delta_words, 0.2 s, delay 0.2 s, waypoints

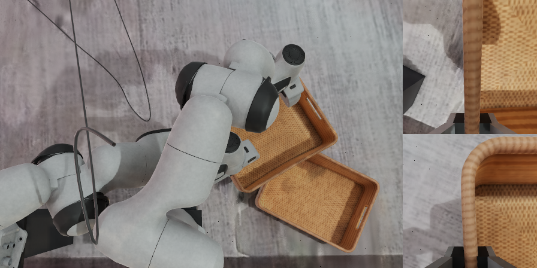R 266 1266 426, 0 100 0, 50 0 -87, 8. L 107 1269 113, 12 97 -21, 87 0 49, 9. Camera 1514, 0 98 19, 100 0 0

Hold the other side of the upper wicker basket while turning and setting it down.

R right 0 tipaway 0 close 8 L left 1 away 1 ccw 1 close 9
